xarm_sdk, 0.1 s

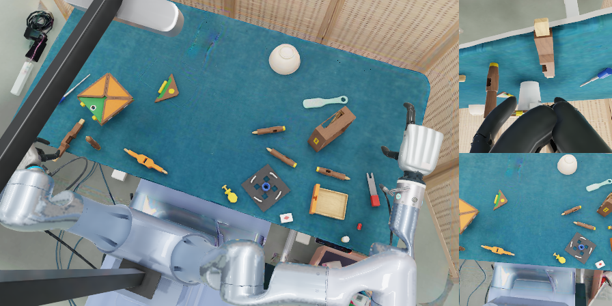R 450 -465 390, 56 57 -60, 73 0 68, 106, tips -30 63 143, -38 155 146, -39 76 93, -50 75 74, -64 75 60. L 163 472 88, 74 -22 -64, 30 95 3, 39, tips 13 91 125, 34 120 150, 30 72 85, 43 79 70, 57 75 56. Camera 7 -193 1224, 28 10 -95, 34 -94 0
right.set_servo_cartesian([449.6, -465.0, 390.3, 131.6, -24.6, 115.0])
right.set_gripper_position(850)
right.move_thumb(-29.8, 62.8, 142.6)
right.move_index(-38.4, 154.8, 146.4)
right.move_middle(-39.0, 75.8, 92.5)
right.move_ring(-50.4, 75.3, 73.7)
right.move_little(-64.1, 74.9, 59.6)
left.set_servo_cartesian([162.7, 472.5, 87.9, 177.6, 50.5, 160.4])
left.set_gripper_position(312)
left.move_thumb(12.6, 91.3, 125.3)
left.move_index(34.1, 120.4, 149.9)
left.move_middle(29.7, 71.6, 85.2)
left.move_ring(42.5, 78.5, 69.7)
left.move_little(56.5, 74.9, 56.3)

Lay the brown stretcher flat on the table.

right.set_servo_cartesian([449.5, -465.1, 390.4, 131.5, -24.5, 115.1])
left.set_servo_cartesian([160.1, 479.4, 71.1, 179.2, 50.6, 166.4])
left.set_gripper_position(303)
left.move_thumb(12.6, 91.2, 125.4)
left.move_index(34.1, 120.6, 149.9)
